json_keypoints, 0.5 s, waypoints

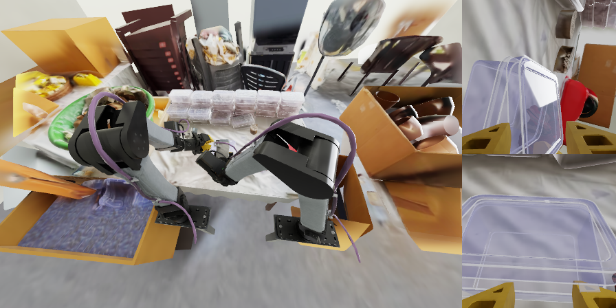R 284 101 56, 88 6 -47, 8 -100 2, 32. L 328 178 77, 50 -76 -41, 25 -33 91, 31. Camera -77 4 569, 57 11 -81, 12 -99 -5
{"right": {"points": [177.8, 92.9, 112.2, 281.6, 126.4, 55.8, 285.9, 74.9, 56.8]}, "left": {"points": [268.2, 270.1, 126.9, 334.1, 170.0, 100.5, 321.5, 186.9, 54.1]}}

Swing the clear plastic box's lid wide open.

{"right": {"points": [207.5, 98.8, 149.3, 309.3, 137.1, 92.4, 315.7, 86.0, 92.8]}, "left": {"points": [335.5, 297.2, 148.1, 382.5, 186.1, 122.4, 373.2, 208.9, 70.7]}}
